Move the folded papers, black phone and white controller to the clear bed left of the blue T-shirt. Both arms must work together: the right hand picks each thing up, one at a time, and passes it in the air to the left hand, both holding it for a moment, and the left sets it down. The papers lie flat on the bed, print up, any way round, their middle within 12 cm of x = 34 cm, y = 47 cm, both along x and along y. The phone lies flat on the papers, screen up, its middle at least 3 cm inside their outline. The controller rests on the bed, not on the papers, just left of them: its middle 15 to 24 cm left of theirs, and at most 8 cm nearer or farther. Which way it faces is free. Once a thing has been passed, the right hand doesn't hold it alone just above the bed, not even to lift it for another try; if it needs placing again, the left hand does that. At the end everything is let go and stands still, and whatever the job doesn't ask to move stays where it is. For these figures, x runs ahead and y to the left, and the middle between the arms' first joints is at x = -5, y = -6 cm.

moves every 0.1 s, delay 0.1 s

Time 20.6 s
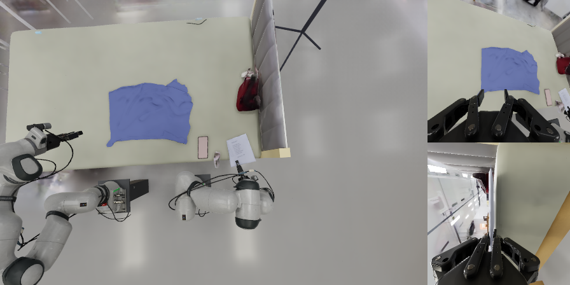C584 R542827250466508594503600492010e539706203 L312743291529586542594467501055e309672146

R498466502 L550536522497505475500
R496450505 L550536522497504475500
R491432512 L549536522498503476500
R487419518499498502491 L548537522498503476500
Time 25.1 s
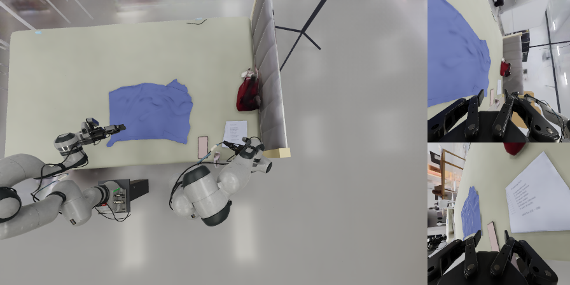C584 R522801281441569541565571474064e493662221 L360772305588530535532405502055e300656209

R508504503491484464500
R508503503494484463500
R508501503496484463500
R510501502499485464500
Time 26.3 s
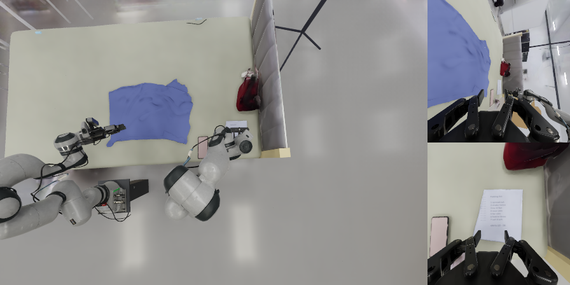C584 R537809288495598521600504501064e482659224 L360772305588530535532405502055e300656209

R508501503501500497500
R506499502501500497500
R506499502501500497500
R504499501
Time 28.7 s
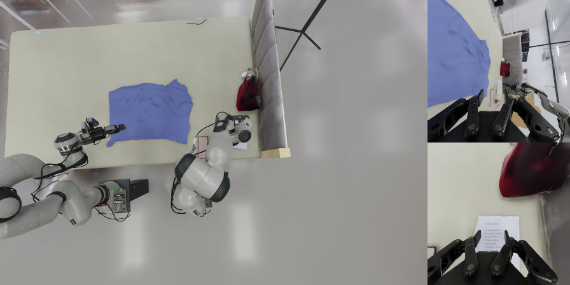C584 R539812313498594533600501501064e490665236 L360772305589530535531405502055e300656209

R505507551507501500500
R504506541506500500500
R504511541506500501500
R505515539505500501500
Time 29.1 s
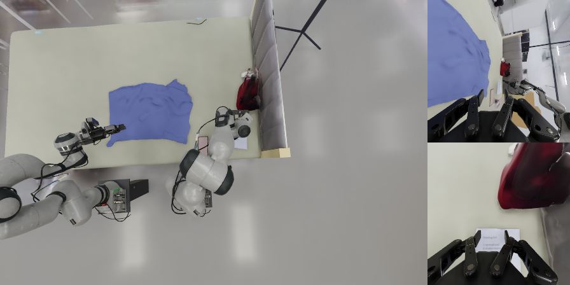C584 R540814325499593538600501501064e495670242 L360772305589530535531405502055e300656209

R506514533505501501500
R506519524504501501500
R505522515503501501500
R505521510
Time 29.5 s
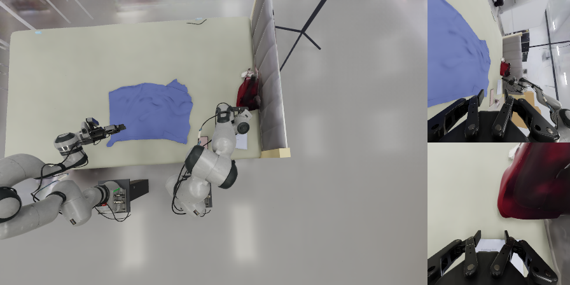C584 R540819332499591540600501500064e499675246 L360772305589530535531405502055e300656209

R505519508
R505515509
R504511509
R504508509
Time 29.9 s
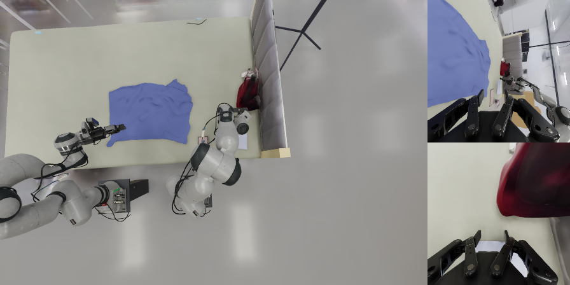C584 R540825332499592540600501500064e503679248 L360772305589530535531405502055e300656209

R503507509
R503504508
R503504508
R503504508
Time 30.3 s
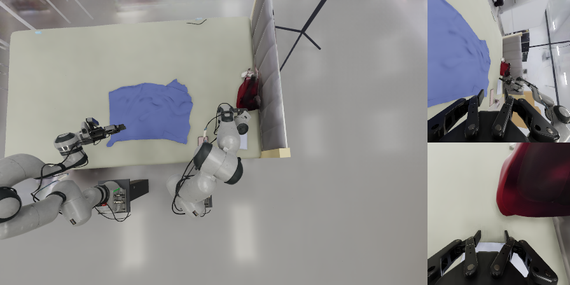C584 R540828333499592540600501500064e505682249 L360772305589530535531405502055e300656209

R503503508
R503502508
R503501508
R503500507
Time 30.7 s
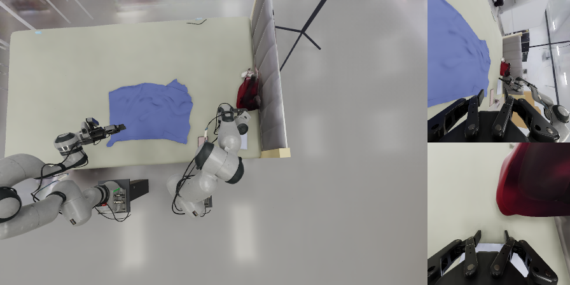C584 R541830333499591540600501500064e507683249 L360772305589530535531405502055e300656209

R503500507
R502500507
R502500507
R502500506
R502500505
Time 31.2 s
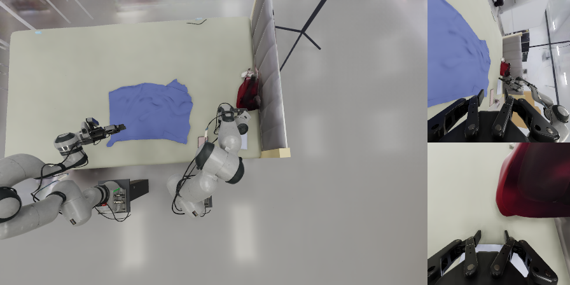C584 R541829333499591541600501500064e507683249 L360772305589530535531405502055e300656209

R502500504
R501500502
hold
hold
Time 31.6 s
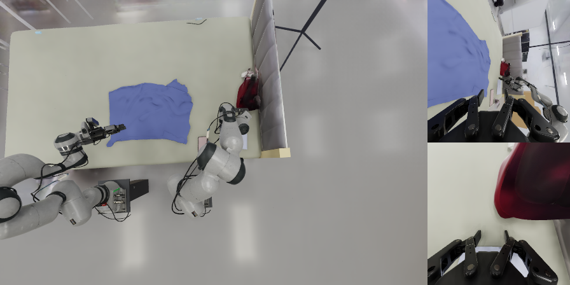C584 R542829335499591542600501500064e509684248 L360772305589530535531405502055e300656209

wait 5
R499501499
R499502499
R499503499
R499503499
R499504499
R499504499
R499504499
R499504499
R499504499
R499504499
R499504500
R499504499
R499504499
R499504499
R499504499
R499504499
R499504499
R499504499
R499499499
R499494499
R499494499
R499494499
R499494499
R499494499
R499494499
R499494499
R499494499
R498494499
R499494499
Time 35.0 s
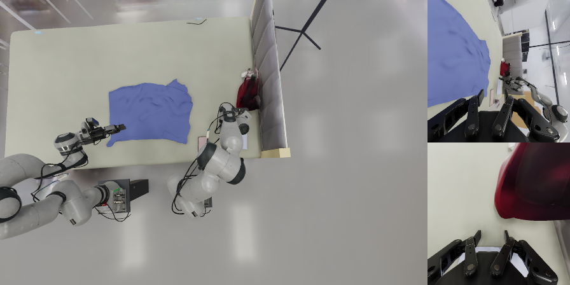C584 R541829335499591542600502500064e509684248 L360772305589530535531405502055e300656209

R500495499
R500495499
R500497498
R500499498
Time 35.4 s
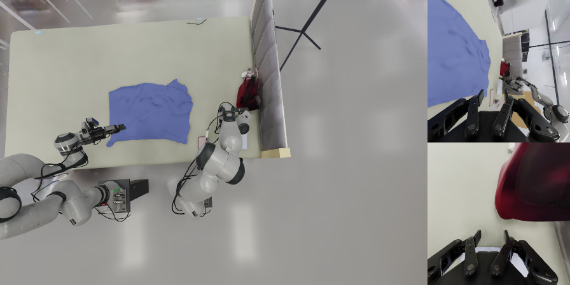C584 R541828335498591542600502500064e508683248 L360772305589530535531405502055e300656209

hold
hold
hold
R501500499
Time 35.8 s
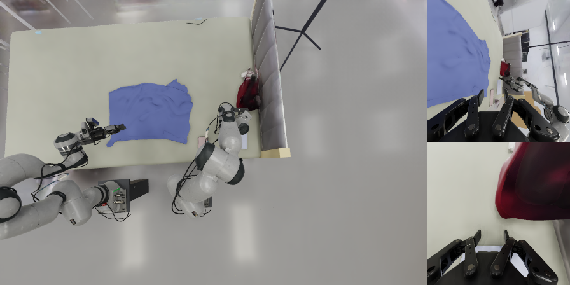C584 R541828334499591542600502500064e507682248 L360772305589530535531405502055e300656209

R501500497
R500500490
R500500483500499500500
R500499474500498500500
R500498467501496499500
R499497461501494499500
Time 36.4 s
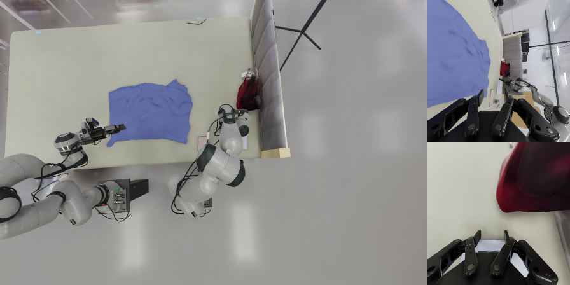C584 R540829330497591541600503500064e508682245 L360772305589530535531405502055e300656209

R498497457501493498500
R498497455501493498500
R498496455501493498500
R498496456501493498500
